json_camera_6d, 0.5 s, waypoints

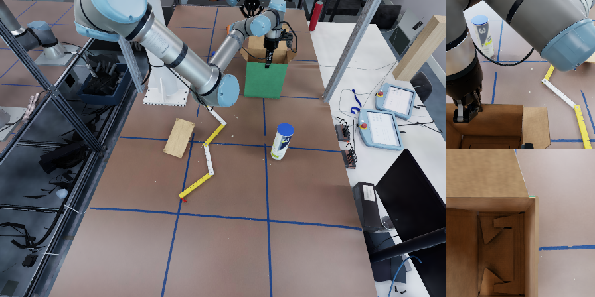R 241 -454 1245, 0 57 82, -8 82 -57, 4. L 143 -656 1196, -5 95 29, -100 -7 5, 1. Camera 995, 0 -57 -82
{"right": {"position": [0.241, -0.454, 1.245], "rotation": [0.997, 0.066, -0.049, -0.082, 0.817, -0.571], "gripper": 0.004}, "left": {"position": [0.143, -0.656, 1.196], "rotation": [-0.065, 0.291, -0.954, -0.997, -0.068, 0.047], "gripper": 0.001}}

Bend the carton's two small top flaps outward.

{"right": {"position": [0.241, -0.463, 1.232], "rotation": [0.997, 0.068, -0.048, -0.083, 0.816, -0.572], "gripper": 0.030}, "left": {"position": [0.119, -0.647, 1.201], "rotation": [0.084, 0.356, -0.931, -0.996, 0.044, -0.073], "gripper": 0.016}}
